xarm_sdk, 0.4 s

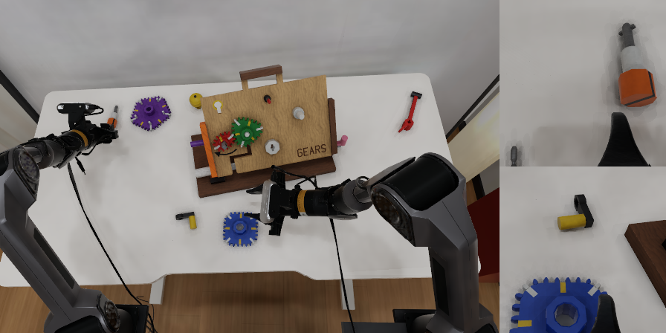R 271 38 91, 15 85 -50, 99 -9 14, 48. L 506 468 59, 69 0 -72, 0 -100 0, 45. Camera 14 -10 873, 41 6 -91, 2 -100 -6
right.set_servo_cartesian([271.4, 37.5, 90.5, 164.5, -58.8, 97.9])
right.set_gripper_position(411)
left.set_servo_cartesian([505.8, 468.1, 58.9, -179.7, -43.8, -0.2])
left.set_gripper_position(379)

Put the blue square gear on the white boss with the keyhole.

right.set_servo_cartesian([246.9, 24.0, 67.2, 174.3, -57.0, 93.1])
right.set_gripper_position(421)
